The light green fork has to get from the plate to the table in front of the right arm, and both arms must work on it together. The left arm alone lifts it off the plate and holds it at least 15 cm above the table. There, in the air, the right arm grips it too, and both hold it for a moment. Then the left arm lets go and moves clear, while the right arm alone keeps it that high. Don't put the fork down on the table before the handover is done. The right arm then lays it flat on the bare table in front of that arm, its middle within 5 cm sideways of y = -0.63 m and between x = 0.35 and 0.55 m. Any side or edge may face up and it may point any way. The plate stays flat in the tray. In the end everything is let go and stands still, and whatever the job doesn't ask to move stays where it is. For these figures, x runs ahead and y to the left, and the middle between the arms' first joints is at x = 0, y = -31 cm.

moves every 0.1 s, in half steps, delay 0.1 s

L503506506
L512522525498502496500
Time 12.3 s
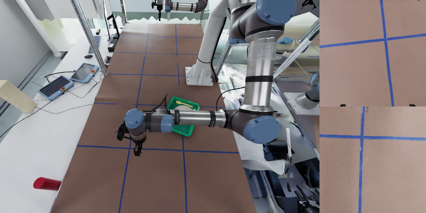C555 R500699745500600508502492600087 L475694324499600499516501599087

L527548552494504495500
L546576586491508491500
L570602618489512487500
L597620648487516485500
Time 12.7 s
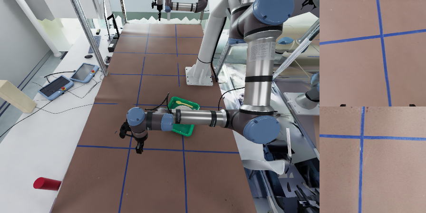C555 R500699745500600508502492600087 L478701330502600496518504598087

L625632672487518485500
L604602638489516489500
L625600648489516489500
L646594658491518489500
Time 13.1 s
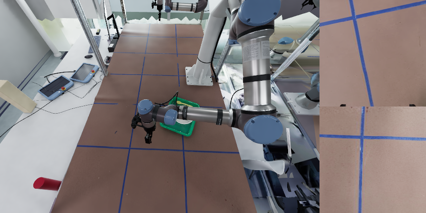C555 R500699745500600508502492600087 L492716349507599490525508597087

L678592675493520489500
L647570642497516490500
L663558645499516490500
L675544646503516490500
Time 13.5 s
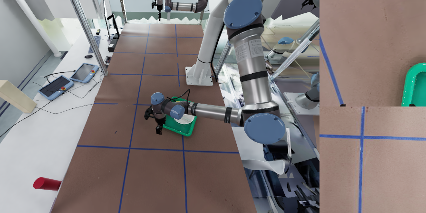C555 R500699745500600508502492600087 L513727370512598487533509594087

L694532652505516490500
L704520649507514489500
L697506640509512489500
L677494621509510489500
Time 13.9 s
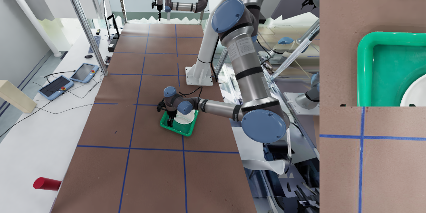C555 R500699745500600508502492600087 L533730385515598488539506592087

L647486598509506489500
L608486571507504491500
L570488544506502496500
L540492527
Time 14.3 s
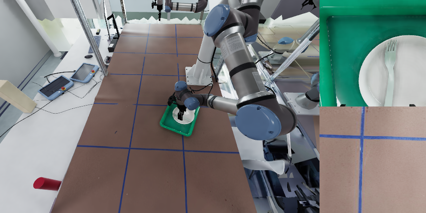C555 R500699745500600508502492600087 L550729396519598491541501591087

L521496514
L511496507
L504498504
hold
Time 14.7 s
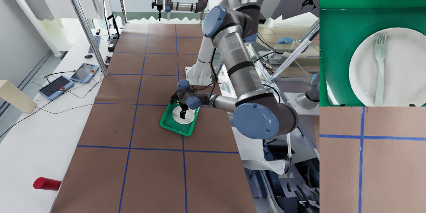C555 R500699745500600508502492600087 L552729398519598491541500591087

hold
hold
hold
L494510504500500500460
L487518509500500498460
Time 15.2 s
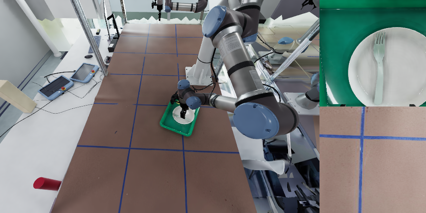C555 R500699745500600508502492600087 L552728398519598492541500591087

L481528514500502498460
L479532514
L477536514500502500460
L477538514500500500469
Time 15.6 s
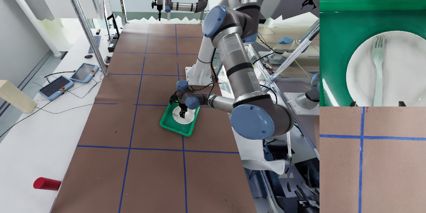C555 R500699745500600508502492600087 L550732400519598491542500591048

L479538514500500500484
L479540514498500500485
L481542512498500500488
L483542512
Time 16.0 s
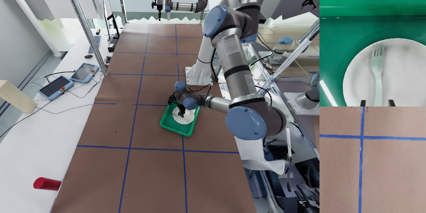C555 R500699745500600508502492600087 L548737401519598491542500591031

L487544509
L491546507
L492546505
L494542504
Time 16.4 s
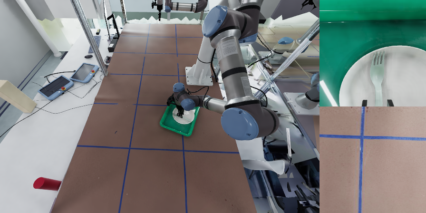C555 R500699745500600508502492600087 L547741402519598491542500591031

L496540502
L498532502
L498526502
L498518502500502500468
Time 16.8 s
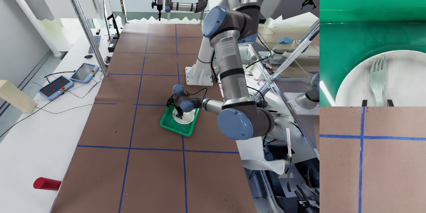C555 R500699745500600508502492600087 L546745402519598491542500591031

L498512502500502500468
L500508500500500500468
L500506500
L500504500500500500477
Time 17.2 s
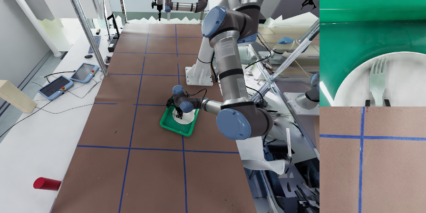C555 R500699745500600508502492600087 L546747402519598491542500591012

L500502500500500500488
L500502500500500500488
L500502500500500500488
L496488504
L493476509
L480454528500496500490
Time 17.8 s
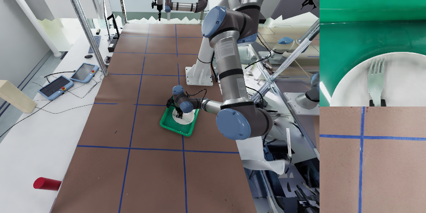C555 R500699745500600508502492600087 L546747403519598491542500591012

L466434547500490500490
L448418577500480500490
L432406600500470500490
L420398617500458500490
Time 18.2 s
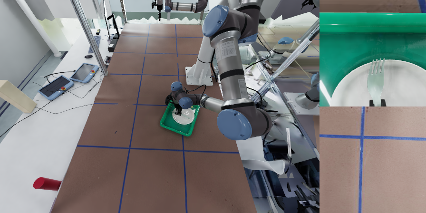C555 R500699745500600508502492600087 L542739409519598492538501593012

L413394628500448500490
L432418598500458500490
L430416600500454500490
L429416604500450500490
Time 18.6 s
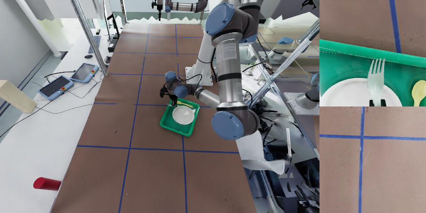C555 R500699745500600508502492600087 L533728423521598495520501598011

L420408617500444500490
L412402626500440500490
L432422598502452500490
L430418600502452500490
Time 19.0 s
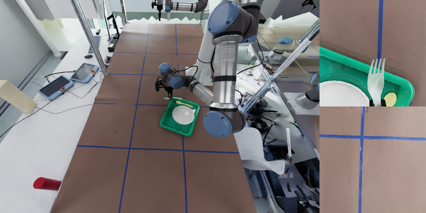C555 R500699745500600508502492600087 L523718437521598500497501600011

L429416604500450500490
L420408617500444500490
L412400626500438500490
L432422598500452500490
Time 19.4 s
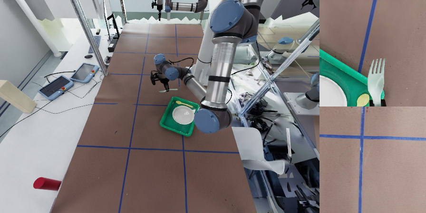C555 R500699745500600508502492600087 L514708450521598505476500597011

L430420600500450500490
L427418603500448500490
L420410615500444500490
L412402624500440500490
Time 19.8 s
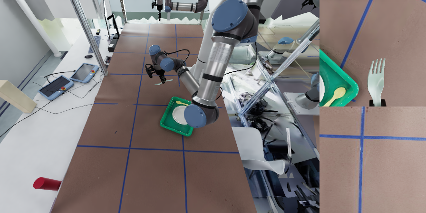C555 R500699745500600508502492600087 L506698463519598509456500590011

L432422596500452500490
L430420600500450500490
L427418603500448500490
L423414609500446500490
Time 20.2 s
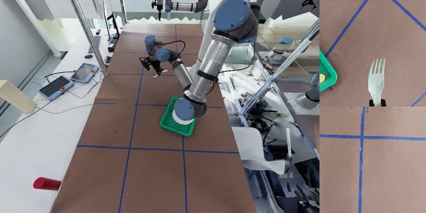C555 R500699745500600508502492600087 L497688476517598513437500578011

L421412611500446500490
L428420601500450500490
L435428590500456500490
L450444569500466500490
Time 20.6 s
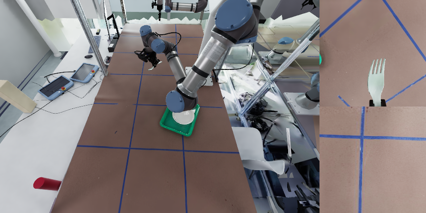C555 R500699745500600508502492600087 L488679489513598516422500562011

L462456551500474500490
L475470532500482500490
L486482519500490500490
L491488509
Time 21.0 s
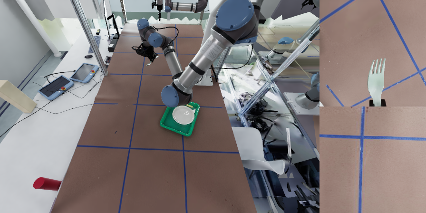C555 R500699745500600508502492600087 L484674495512598517416500554011

L494494503
L496496500
L498496498
hold
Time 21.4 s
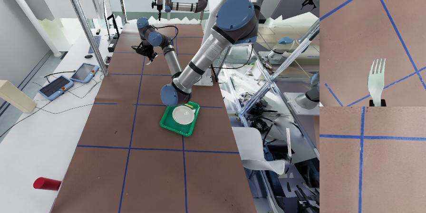C555 R500699745500600508502492600087 L483673495512598518415500553011

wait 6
R485500487500496500500
R446498450502488504500
R388498387505474508500
R326500300505460514500
R348500318505464512500
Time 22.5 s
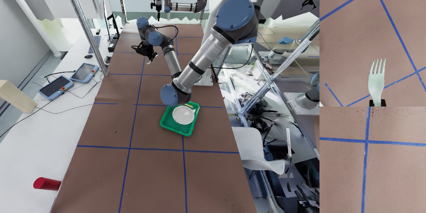C555 R492699737498600509496491600087 L483673496511598518415500553011

R316504233501452516500
R363504287501464512500
R342510184496450518500
R384508247495462514500
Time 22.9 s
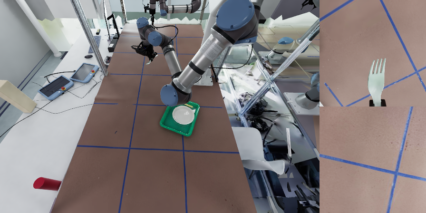C555 R471700709490599509479489597087 L483673496511598518415500553011

R417508304495470510500
R412510200489460515500
R435508259491468511500
R451506303493474509500
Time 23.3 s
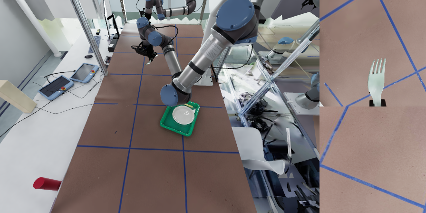C555 R459701678484599504464490593087 L483673495511598518415500553011

R456506181483460513500
R470506240485468511500
R480504287487474509500
R501498165475462512500
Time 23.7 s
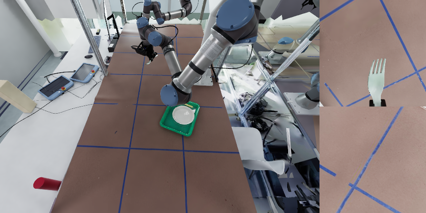C555 R454702648479598496452493588087 L483673495511598518415500553011

R509498230481470510500
R511496278483476508500
R548484167471466509500
R543486233476474506500
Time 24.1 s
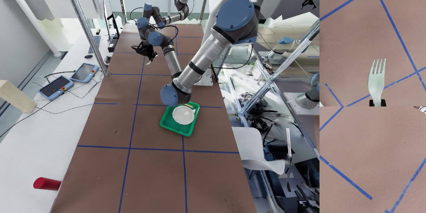C555 R455702617477596486442498582087 L483673495512598518415500553011

R540486284480478506500
R585468186468470505500
R573472251474476504500
R561476300478480504500
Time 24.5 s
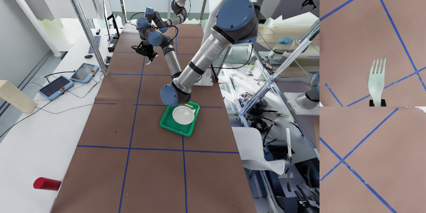C555 R462700583477593473433505574087 L483673495512598518415500553011

R609454222468474503500
R590462282474478500500
R643436203462472499500
R617446269470478499500
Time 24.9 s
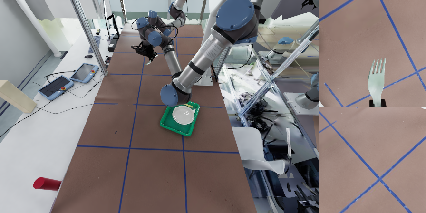C555 R472696554479589460426513566087 L483673495512598518415500553011

R650428240462476497500
R616442309472482496500
R626434310469482495500
R605442346476486496500
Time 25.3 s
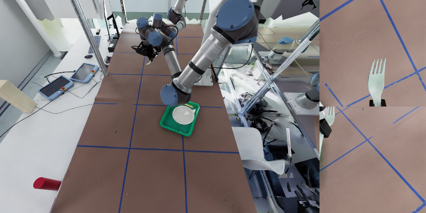C555 R488688526485583447421522557087 L483673495512598518415500553011

R579456389482490498500
R552470429488494499500
R529482461494496499500
R514490481
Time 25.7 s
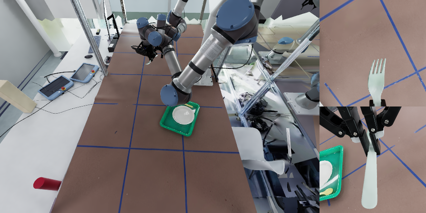C555 R497684514488579440419527552087 L483673495512598518415500553011

R507492489
R505496494
R504498496
hold
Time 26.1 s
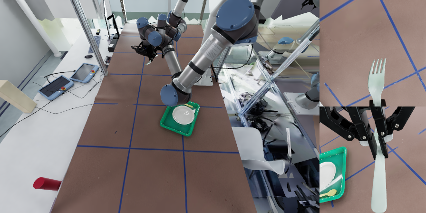C555 R498683512489579440419527551087 L483673495512598518415500553011

hold
hold
hold
R494494497500500500460
R487486493498502500460
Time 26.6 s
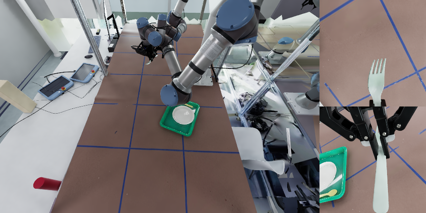C555 R498683512489579440419528551087 L483673495512598518415500553011

R479474484498502500460
R468464479
R464458475498504500460
R464456473498504498466
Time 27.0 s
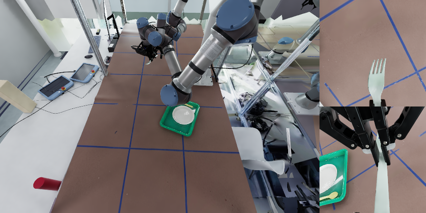C555 R496680510489578439419528551049 L483673495512598518415500553011

R466460477500504498481
R470466480500504498482
R477476486500504500487
R483482489
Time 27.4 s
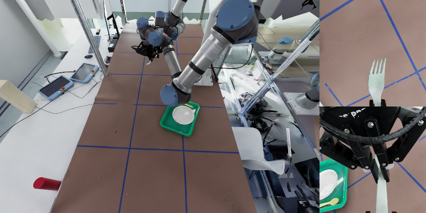C555 R493675507488578439420529553030 L483673495512598518415500553011

R488490495500502500470
R490494499500502500470
R492496501500500500470
R494498501
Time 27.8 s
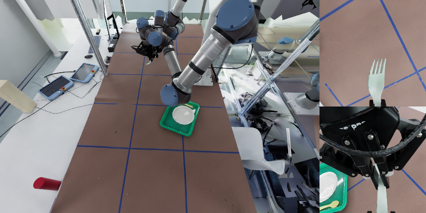C555 R492674506488578439420529553021 L483673495512598518415500553011

R494500503500500500479
R496498500500500502483
R496498500500500502483
R496498500500500502483
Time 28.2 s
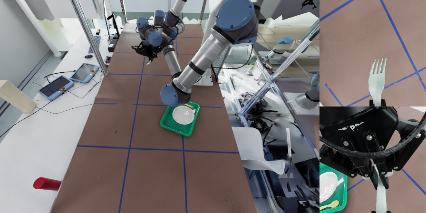C555 R491674506488578439420529553017 L483673495511598517415500553011

R496498500
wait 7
L500500502500500500540
L500498502500500500540
L500496500500500500540
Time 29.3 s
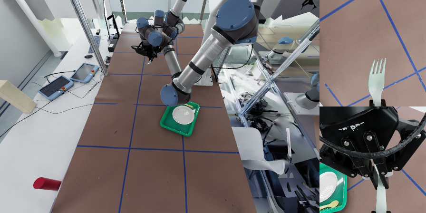C555 R491674506488578439420529553017 L483673495511598517415500553011

L500494500500500500540
L499480490500500500540
L498468480500500500540
L494444454500500500539
